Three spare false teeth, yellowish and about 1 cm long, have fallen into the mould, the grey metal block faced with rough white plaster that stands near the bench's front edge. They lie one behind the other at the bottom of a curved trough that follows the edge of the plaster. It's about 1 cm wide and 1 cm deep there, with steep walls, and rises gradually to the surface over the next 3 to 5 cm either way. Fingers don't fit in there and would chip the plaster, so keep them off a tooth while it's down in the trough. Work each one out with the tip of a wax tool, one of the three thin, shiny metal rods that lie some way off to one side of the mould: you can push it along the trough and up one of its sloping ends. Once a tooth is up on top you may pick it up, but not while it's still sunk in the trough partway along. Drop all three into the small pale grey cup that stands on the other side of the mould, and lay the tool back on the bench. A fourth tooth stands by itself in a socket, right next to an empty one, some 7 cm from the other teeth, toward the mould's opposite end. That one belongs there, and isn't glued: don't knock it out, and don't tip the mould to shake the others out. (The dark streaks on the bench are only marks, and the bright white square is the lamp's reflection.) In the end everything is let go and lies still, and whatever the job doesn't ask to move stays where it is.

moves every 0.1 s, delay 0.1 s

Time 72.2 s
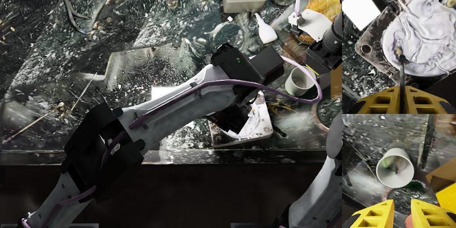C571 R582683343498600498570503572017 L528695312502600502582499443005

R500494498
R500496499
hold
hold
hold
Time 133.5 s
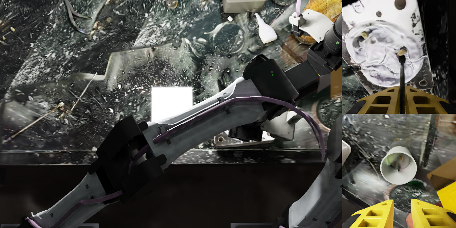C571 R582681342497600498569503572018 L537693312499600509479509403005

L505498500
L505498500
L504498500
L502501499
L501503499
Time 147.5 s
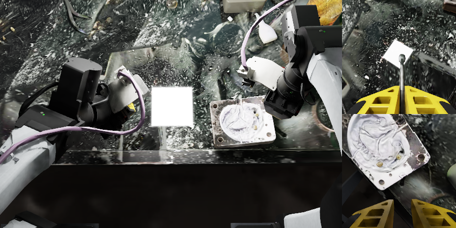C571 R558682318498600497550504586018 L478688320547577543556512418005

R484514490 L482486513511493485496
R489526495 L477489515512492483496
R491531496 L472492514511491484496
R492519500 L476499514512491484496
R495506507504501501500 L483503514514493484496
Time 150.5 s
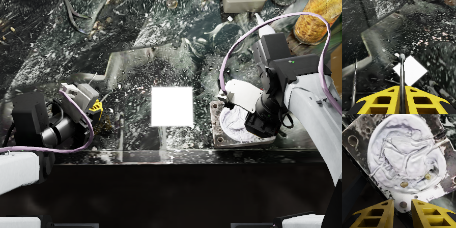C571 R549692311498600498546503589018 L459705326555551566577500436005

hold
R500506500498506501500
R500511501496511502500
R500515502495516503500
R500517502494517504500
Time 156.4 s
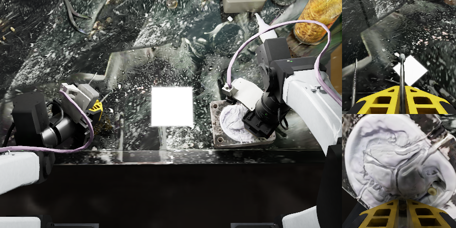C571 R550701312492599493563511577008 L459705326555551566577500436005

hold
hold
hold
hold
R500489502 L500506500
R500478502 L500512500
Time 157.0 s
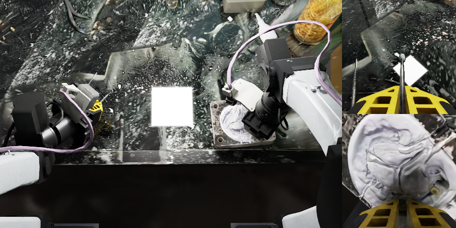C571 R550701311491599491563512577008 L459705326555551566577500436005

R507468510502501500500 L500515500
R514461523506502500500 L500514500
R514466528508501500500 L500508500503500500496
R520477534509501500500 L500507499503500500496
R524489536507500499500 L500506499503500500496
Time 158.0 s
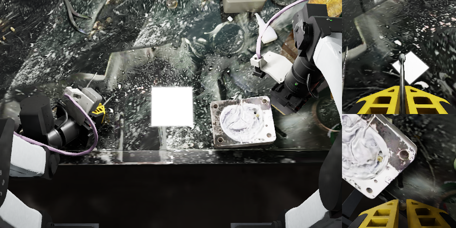C571 R564690322495599488569513571008 L459713327555552565577499436005

R527497543511498498500 L500502495
R525497542510498498500 L500502496
R522497538510498498500
R515497530509498499500
R512500526509498499500
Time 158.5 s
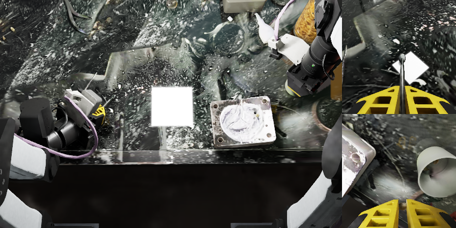C571 R573690332496599491570509571008 L459713326555551566577500436005

R510502525508498499500
R511504526509499499500
R511504528509499499500
R511503528510499498500
R511502530511499498500
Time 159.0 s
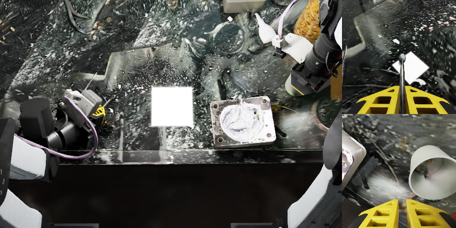C571 R576692333496599489570511570008 L459713326555551566577500436005

R510502530511498498500
R511501530511499498500
R509500528511499498500
R508499526511499498500
R507497525511498498500
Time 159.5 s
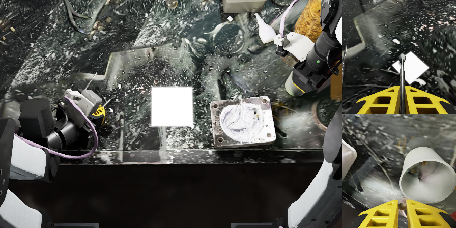C571 R577694335496599489571511570008 L459713326555551566577500436005

R506497525511498499500
R506497524511499499500
R506497524511499499500
R505498522510499499500
R503498518508499499500
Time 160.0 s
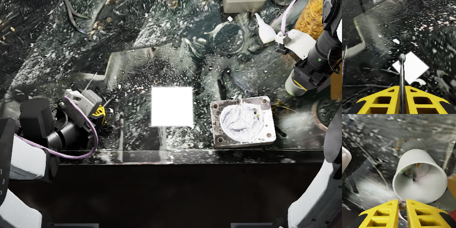C571 R578694338497600493570507571008 L459713326555551566577500436005

R501499512505499500500
R500500507
R499501503
hold
R499501498
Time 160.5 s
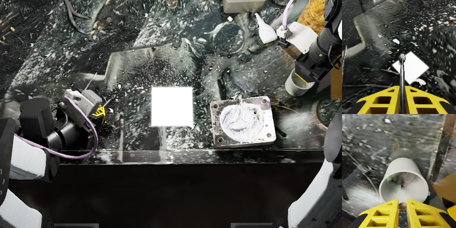C571 R579693342498600499569503572008 L459713326555551566577500436005

R499501498
R499500498
hold
hold
hold
R500500498
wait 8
R501507499
R502514499 L500501500
R501514499500500500514 L500501500500500500518
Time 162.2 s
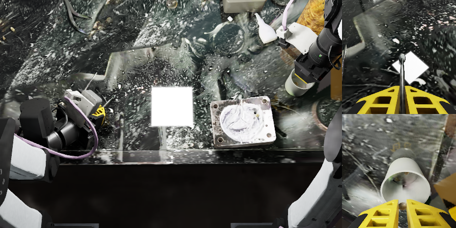C571 R579694341497600498569503572008 L459713326555551566577500436005

R501512500500500500511 L500501500500500500518
R501507502501500499506 L500500500500500500514
R501505502
R501505501
R500505500
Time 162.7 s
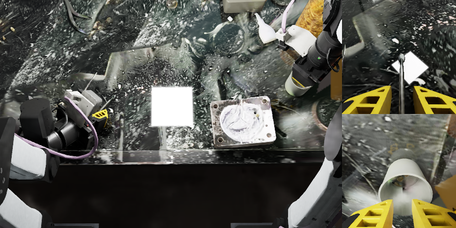C571 R579696341497600498570503572019 L459714326555551566577499436021

R501492500 L499489500
R501478500 L499478500
R501458501 L499462500
R501441502 L500451502
R501451500 L500459501
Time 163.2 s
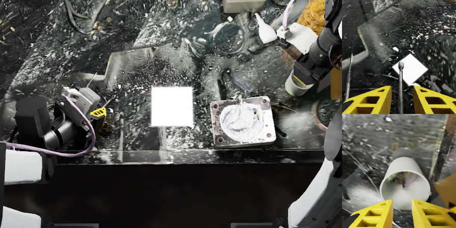C571 R579691342497600498570503572019 L459706326555550567577501436021

R499469493 L500474499496499500500
R498486488497500500500 L500490495493499500500
R499489490 L500494496494500501500
R500489494 L500487500
R500489496 L500481504
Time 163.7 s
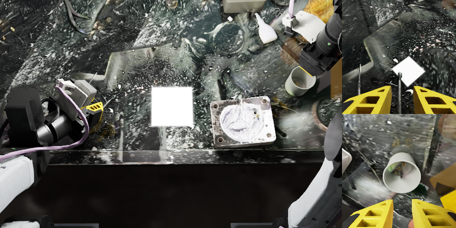C571 R579684342497600497570504572019 L459698325555552565577498436021

R500489498 L500480505
R501490499 L500480505
R501492501 L500482506
R501495502 L500484506503499500500
R501498502 L500486506503499500500
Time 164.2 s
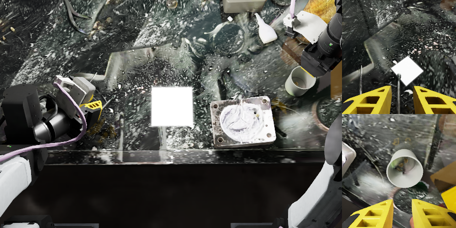C571 R579681341497600498570503572019 L459695325555553564577498436021

L500487506504500500500
L500486506504500501500
L500486507504500501500
L500487506504499501500
L500492504
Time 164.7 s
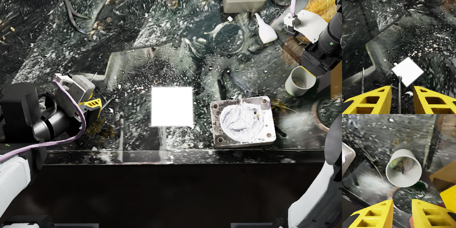C571 R579681341498600498570503572019 L459693326555552565577499436021

L500498501
hold
hold
hold
hold
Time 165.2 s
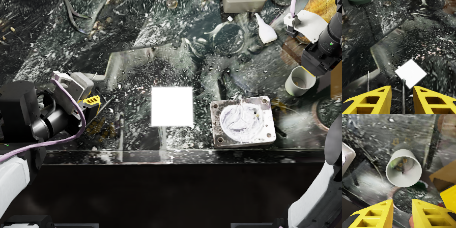C571 R579681341498600498570503572019 L459691327554552567578501437021

hold
hold
hold
hold
hold
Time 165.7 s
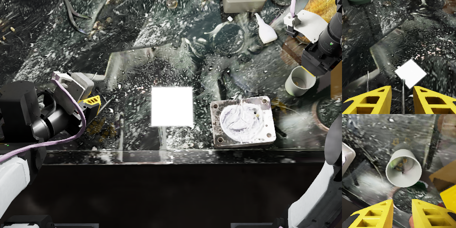C571 R579681341498600498570503572019 L459691326554552567578501437021

hold
hold
hold
hold
hold
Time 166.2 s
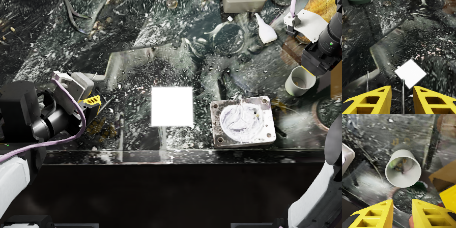C571 R579681341498600498570503572019 L459691326554552567578500437021

done
